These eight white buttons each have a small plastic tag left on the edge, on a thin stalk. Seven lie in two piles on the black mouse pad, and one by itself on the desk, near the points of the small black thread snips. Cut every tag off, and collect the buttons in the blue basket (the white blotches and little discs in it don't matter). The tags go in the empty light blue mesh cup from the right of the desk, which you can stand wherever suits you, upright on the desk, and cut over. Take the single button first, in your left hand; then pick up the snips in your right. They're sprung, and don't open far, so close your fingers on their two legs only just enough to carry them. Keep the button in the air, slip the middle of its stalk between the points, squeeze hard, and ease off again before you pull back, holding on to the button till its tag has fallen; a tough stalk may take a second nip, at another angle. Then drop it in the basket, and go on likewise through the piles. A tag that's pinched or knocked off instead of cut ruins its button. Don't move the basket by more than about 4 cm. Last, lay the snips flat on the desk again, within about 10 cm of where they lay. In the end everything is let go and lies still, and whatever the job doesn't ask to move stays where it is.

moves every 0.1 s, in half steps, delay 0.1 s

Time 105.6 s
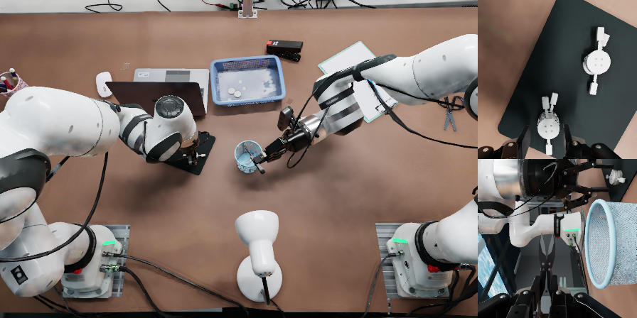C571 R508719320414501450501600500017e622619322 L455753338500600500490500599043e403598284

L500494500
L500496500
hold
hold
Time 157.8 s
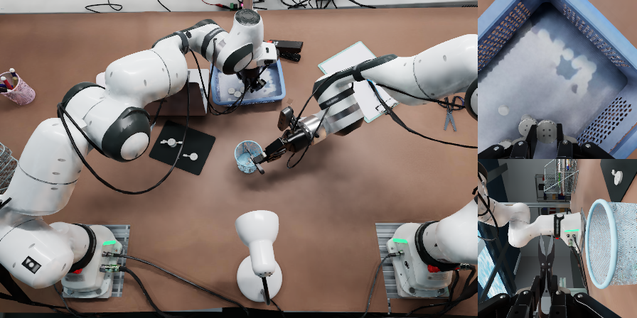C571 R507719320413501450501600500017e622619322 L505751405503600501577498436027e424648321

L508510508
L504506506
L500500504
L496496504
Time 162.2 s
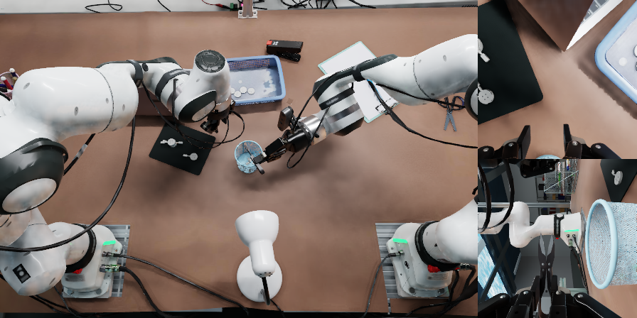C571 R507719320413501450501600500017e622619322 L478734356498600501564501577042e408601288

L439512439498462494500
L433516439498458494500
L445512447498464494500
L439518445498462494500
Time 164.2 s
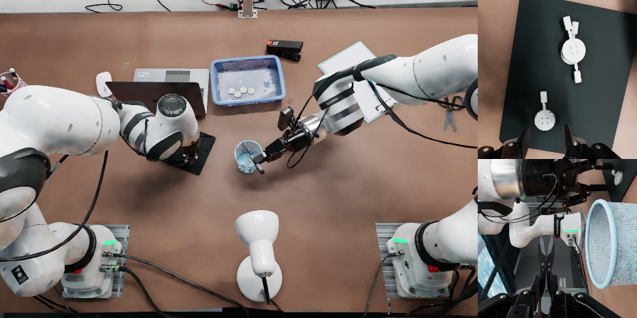C571 R507719320413501450501600500017e622619322 L455752339498600501517499599042e403598285

L500516494
L502512494
L502508496
L502508496
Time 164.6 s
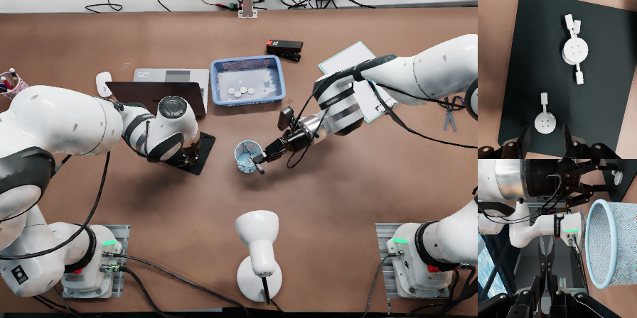C571 R507719320413501450501600500017e622619322 L455754339498600501517500599042e405598285

L502508496
L500508496
L498508496
L498504496
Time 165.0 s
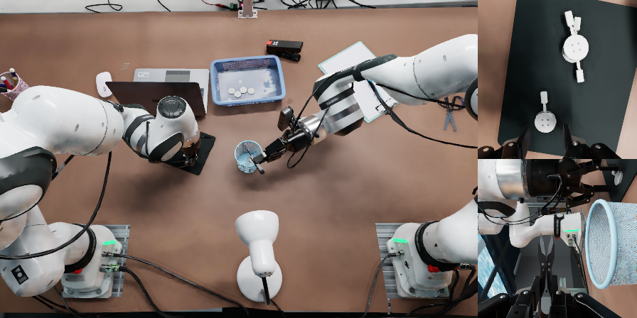C571 R507719320413501450501600500017e622619322 L456754338500600500517500598042e405599286

hold
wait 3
L496502500500496500500
L492506500500494500500
L490508500500492500500
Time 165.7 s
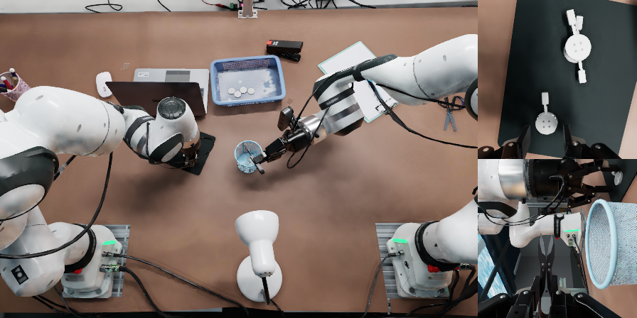C571 R507719320413501450501600500017e622619322 L456755338500600500517500599042e405599286

L490512500
L494516502
L496514504
L498510506
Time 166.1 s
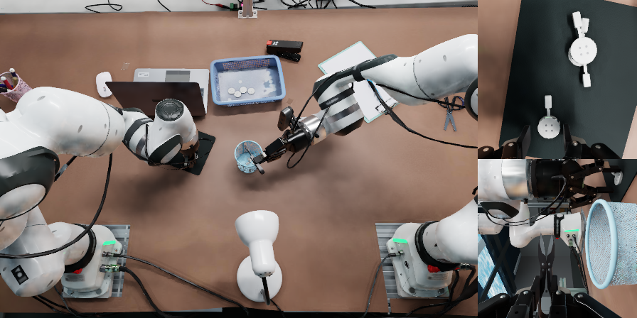C571 R507719320413501450501600500017e622619322 L455756337500600500515500599042e406599286

L498506506
L500504506
L500502506
L500502506
L500502506
L502502504
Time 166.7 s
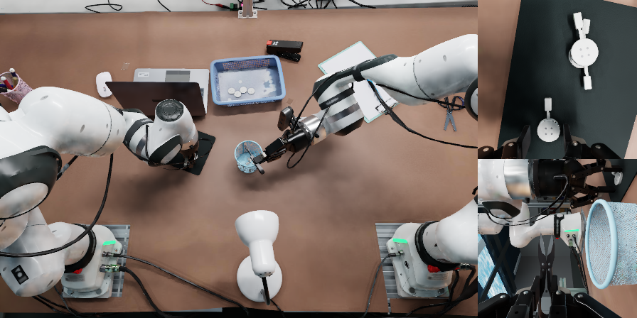C571 R507719320413501450501600500017e622619322 L454757338500600500515500599042e406599286

L502502502
L504502502
L504502502
L504500502
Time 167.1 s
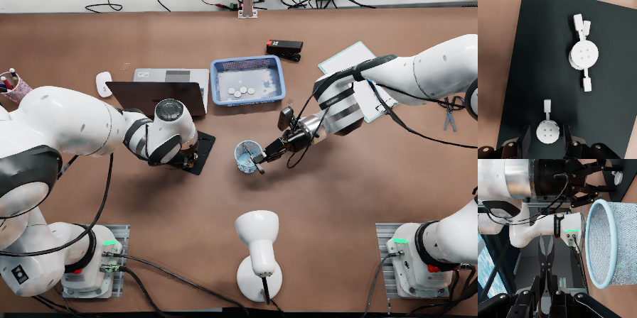C571 R507719320413501450501600500017e622619322 L454757338500600500514500599042e406600287

hold
hold
hold
hold
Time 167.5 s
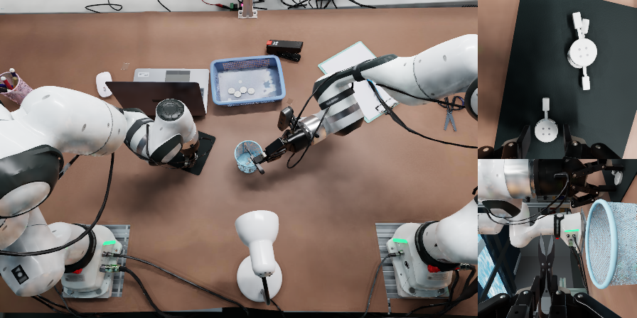C571 R507719320413501450501600500017e622619322 L454757338500600500514500599042e407600287

hold
L498500500500502500460
L498500500500502500460
L498500500500502500460
L498500500500502500473
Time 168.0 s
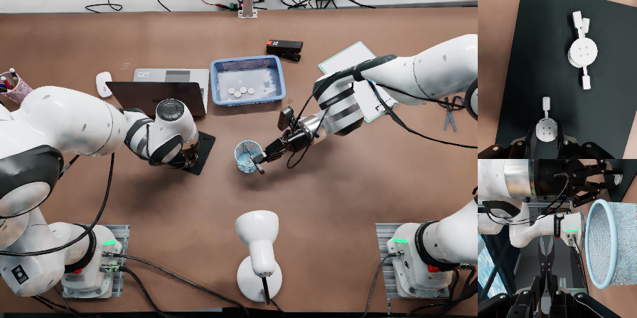C571 R507719320413501450501600500017e622619322 L455757338500600500514500599027e407600287

L498500500500502500474
L498500500500502500474
L498500500500502500474
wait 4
L500484500
L504468502500504500490
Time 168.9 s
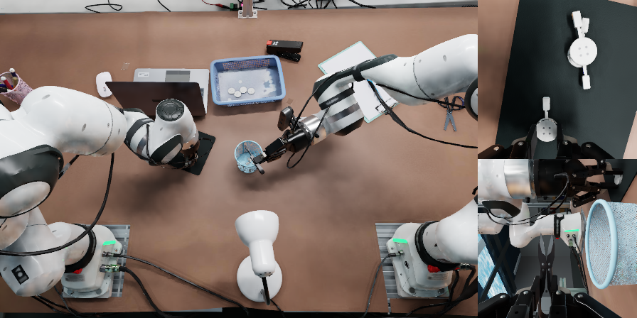C571 R507719320413501450501600500017e622619322 L455757338500600500514500599027e406600287

L508458502500520500490
L514450502500536500490
L516446502500546500490
L520446500498550500490
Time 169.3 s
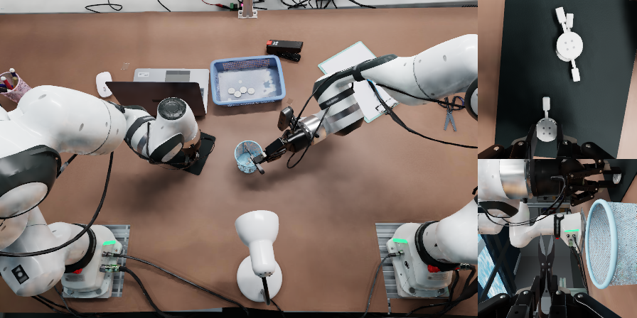C571 R507719320413501450501600500017e622619322 L456755339500600501526499597027e406599286

L520448500498552500490
L520450500498554502490
L520452500498554502490
L520452500498554502490
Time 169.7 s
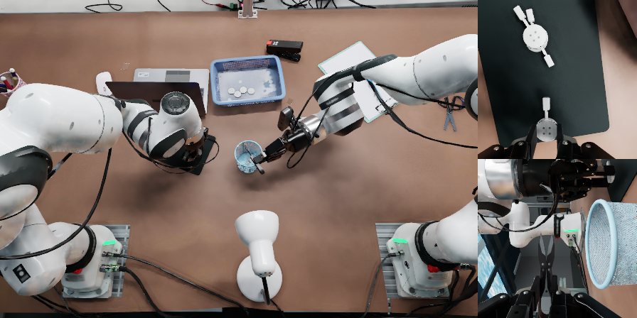C571 R507719320413501450501600500017e622619322 L460751340500600501552499586027e404598285

L520452500498554502490
L520452500498554502490
L520452500498554502490
L520452500498554500490
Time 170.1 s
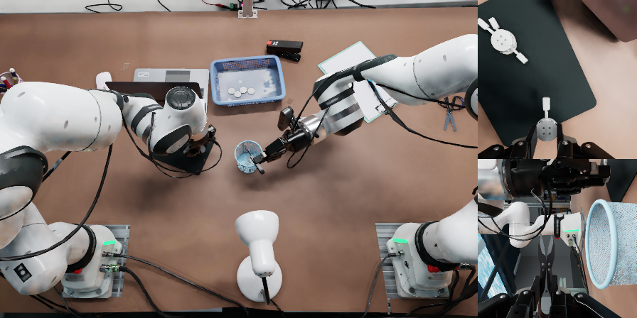C571 R507719320413501450501600500017e622619322 L463747341500600501574499567027e403597285

L520452500498554500490
L518452500498554502490
L518452498498554502490
L520452498500554502490
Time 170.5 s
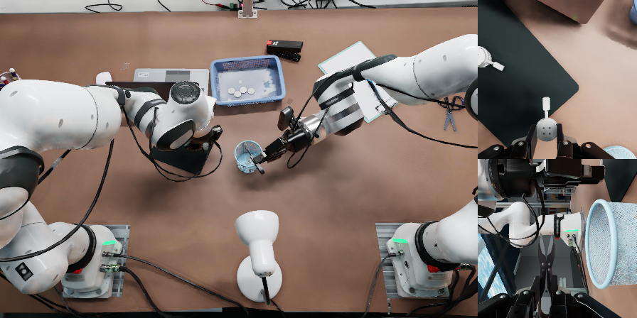C571 R507719320413501450501600500017e622619322 L467743342501600501590499543027e402597285

L520452500500554502490
L520452500500554502490
L518452500498554502490
L518452500498554502490
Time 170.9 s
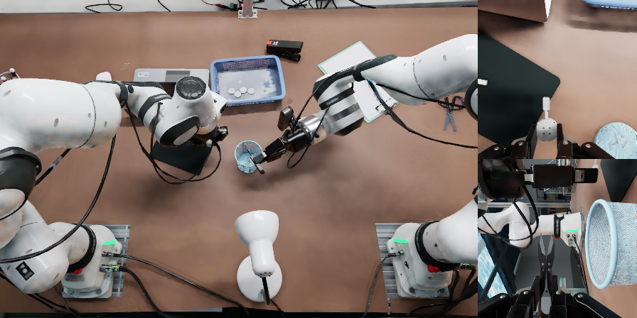C571 R507719320413501450501600500017e622619322 L470739343501600501599499515027e401597284

L518452500498554502490
L520452500498554502490
L520452500500554502490
L520454500500554502490
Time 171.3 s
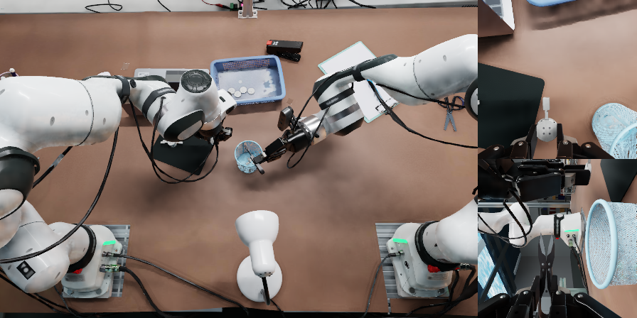C571 R507719320413501450501600500017e622619322 L474735344501600500599499487027e401597284

L520454500500554502490
L520454500500556502490
L520454500498556502490
L520454500498554502490
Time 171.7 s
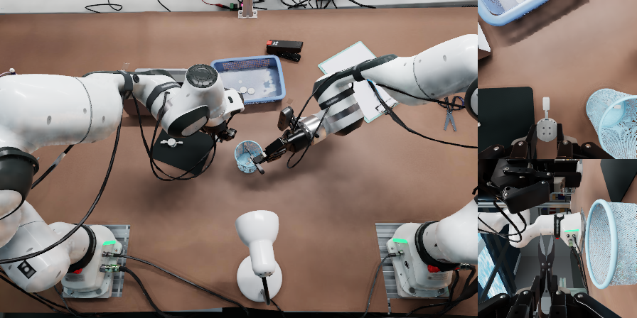C571 R507719320413501450501600500017e622619322 L478731345501600500591499459027e401597284

L522456500498554502490
L522456500500554502490
L524458498500554504490
L524460496500554504490
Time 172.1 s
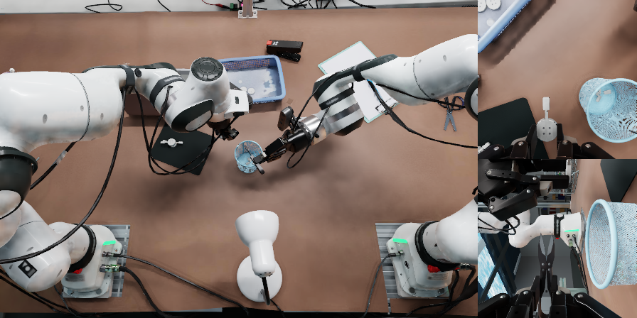C571 R507719320413501450501600500017e622619322 L481727346502600500575499434027e401597284

L526464490498550504490
L528466487498546502490
L528472481498530502490
L526476474498518502490
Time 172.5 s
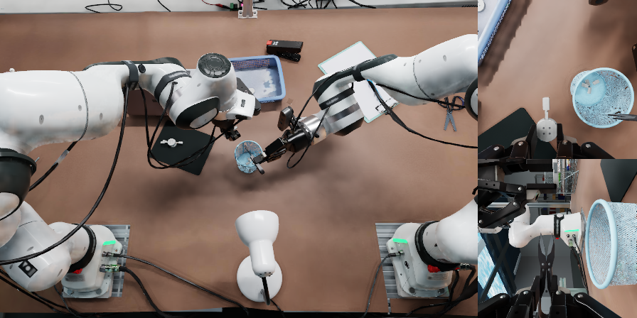C571 R507719320413501450501600500017e622619322 L485723345501600500557499418027e401597284

L525482468498508504490
L523486464
L517488472
L517488472
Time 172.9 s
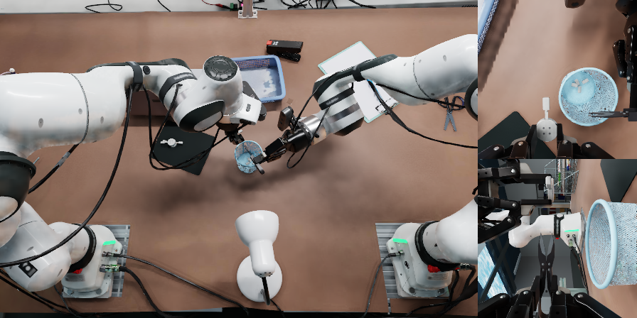C571 R507719320413501450501600500017e622619322 L488721342501600500551499414027e402597283

L514490474
L515490472
L512490476
L510490476
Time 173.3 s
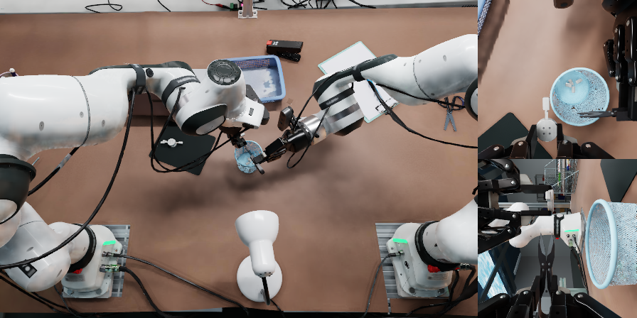C571 R507719320413501450501600500017e622619322 L490721339501600500550499414027e402597283

L510490476
L510490474
L512490474
L508490478
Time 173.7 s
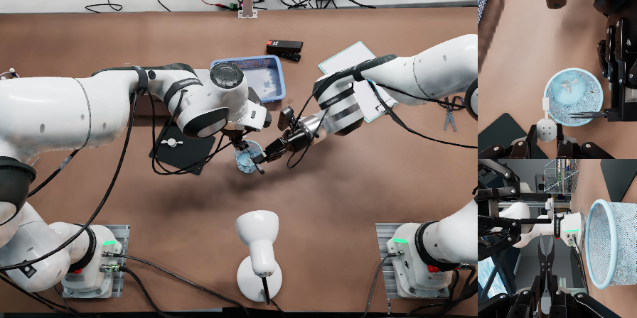C571 R507719320413501450501600500017e622619322 L491721337501600499550499414027e402597283

L506490482
L502490488
L502490490
L500490490
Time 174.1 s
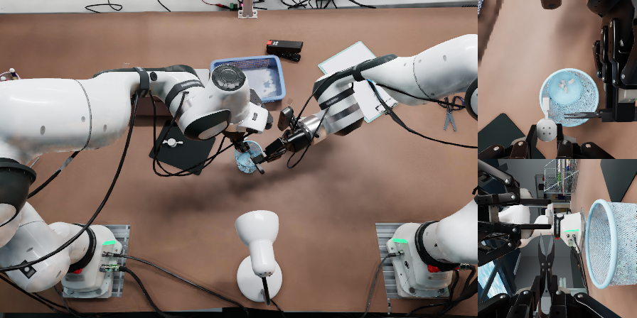C571 R507719320413501450501600500017e622619322 L492721336501600499550499414027e403597282

L500490490
L502490490
L502490494
L500492498
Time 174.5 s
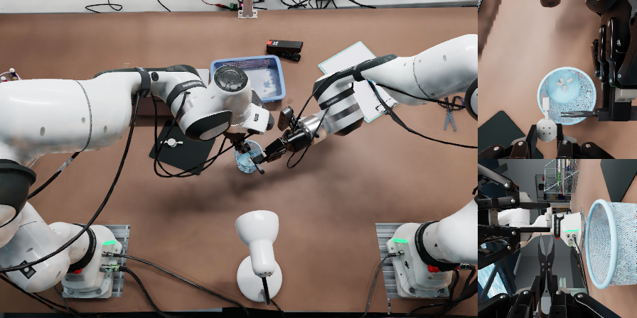C571 R507719320413501450501600500017e622619322 L492721335500600499552499414027e403597282

L498496502
L496498504
L496498502
L496498500
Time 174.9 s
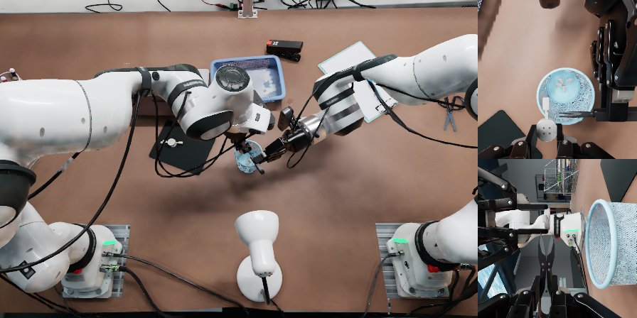C571 R507719320413501450501600500017e622619322 L493720335500600499552499415027e403597282

hold
hold
hold
hold
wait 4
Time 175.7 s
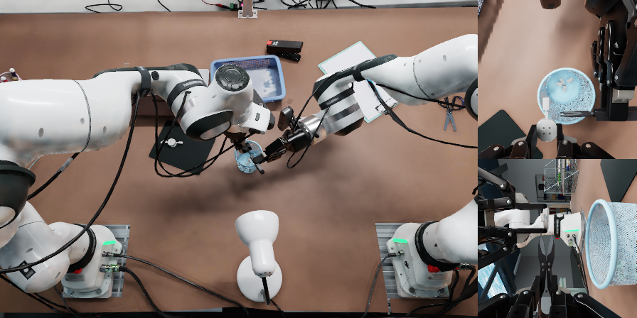C571 R507719320413501450501600500017e622619322 L492720335500600499552500415027e403596282

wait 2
L500502496
L502502494
L504502492
L506502492
L506502494
L504500496
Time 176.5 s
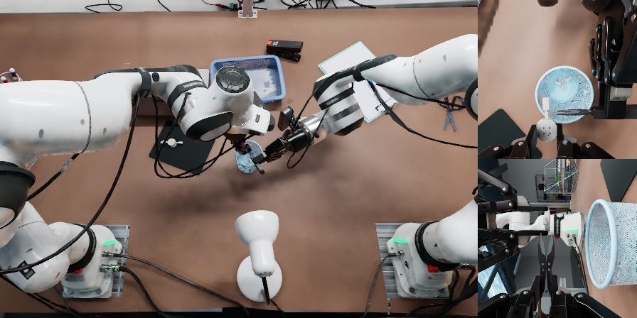C571 R507719320413501450501600500017e622619322 L492720334499600499552500414027e403596281

L504500498
hold
hold
hold
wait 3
